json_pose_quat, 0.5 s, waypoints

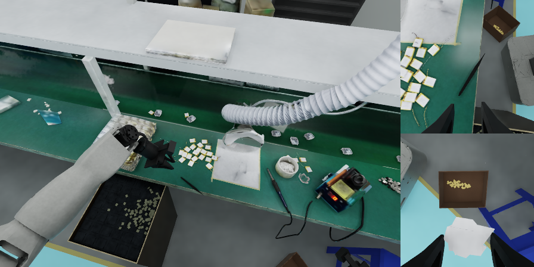R 179 -500 -59, 15 8 -99, 56 -83 2, 48. L 515 167 173, -8 -64 -77, -99 13 0, 28. Base. Camera 160 57 860, 59 0 -80, 1 -100 1
{"right": {"position": [0.179, -0.500, -0.059], "rotation": [0.015, -0.952, -0.294, -0.085], "gripper": 0.048}, "left": {"position": [0.515, 0.167, 0.173], "rotation": [0.255, 0.619, -0.707, 0.226], "gripper": 0.028}, "base": [0.000, 0.000, 0.000]}

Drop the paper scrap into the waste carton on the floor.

{"right": {"position": [0.159, -0.524, -0.178], "gripper": 0.043}, "left": {"rotation": [0.256, 0.618, -0.708, 0.226]}, "base": [-0.001, 0.000, 0.000]}
